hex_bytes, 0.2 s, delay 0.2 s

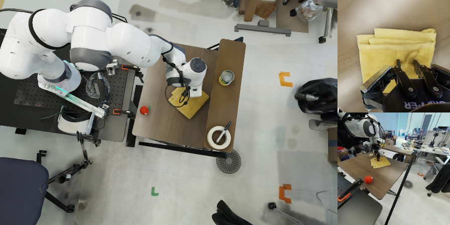R 124 1089 371, 0 100 0, 66 0 75, 35. Camera 1119, 0 98 22, 100 0 0

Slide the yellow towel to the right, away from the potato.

7E07557D08057F87A1B72
